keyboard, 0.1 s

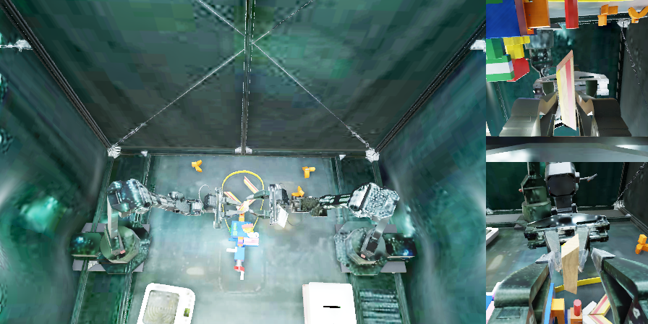R 48 1071 353, -100 1 0, 1 1 100, 35. L 12 1101 350, 100 -4 -1, 1 -6 100, 18. Camera 1231, 2 90 44, 100 -2 0

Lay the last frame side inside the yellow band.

R> d3 z5 L> x18
